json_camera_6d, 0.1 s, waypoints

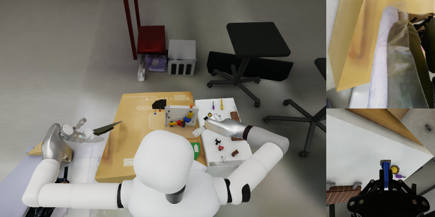R 302 98 1351, 6 12 99, -60 -79 14, 6. L -390 210 1240, 48 31 82, 82 -48 -30, 70. Camera 1250, -1 -56 -83
{"right": {"position": [0.302, 0.098, 1.351], "rotation": [-0.798, 0.602, -0.025, -0.599, -0.789, 0.135], "gripper": 0.006}, "left": {"position": [-0.390, 0.210, 1.240], "rotation": [-0.305, -0.820, 0.485, 0.821, -0.484, -0.302], "gripper": 0.070}}

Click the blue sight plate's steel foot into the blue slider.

{"right": {"position": [0.302, 0.098, 1.350], "rotation": [-0.803, 0.596, -0.026, -0.593, -0.794, 0.133], "gripper": 0.000}, "left": {"position": [-0.391, 0.210, 1.240], "rotation": [-0.306, -0.819, 0.485, 0.821, -0.485, -0.301], "gripper": 0.070}}
